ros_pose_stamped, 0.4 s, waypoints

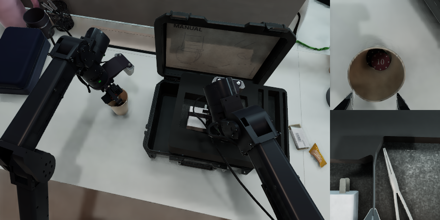R 422 -101 190, 47 1 -88, 1 -100 -1, 1. L 468 231 137, 14 -13 -98, -63 -77 1, 44. Camera 146 -7 778, 42 8 -91, 19 -98 0
right_pose: {position: {x: 0.4216, y: -0.1010, z: 0.1899}, orientation: {x: -0.970, y: -0.006, z: -0.244, w: 0.005}}
right_gripper: {position: 0.0014}
left_pose: {position: {x: 0.4682, y: 0.2307, z: 0.1368}, orientation: {x: 0.938, y: -0.334, z: 0.089, w: 0.036}}
left_gripper: {position: 0.0439}

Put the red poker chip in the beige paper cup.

right_pose: {position: {x: 0.4420, y: -0.0388, z: 0.1823}, orientation: {x: -0.969, y: -0.013, z: -0.247, w: -0.005}}
right_gripper: {position: 0.0000}
left_pose: {position: {x: 0.4683, y: 0.2305, z: 0.1370}, orientation: {x: 0.938, y: -0.334, z: 0.090, w: 0.037}}
left_gripper: {position: 0.0434}
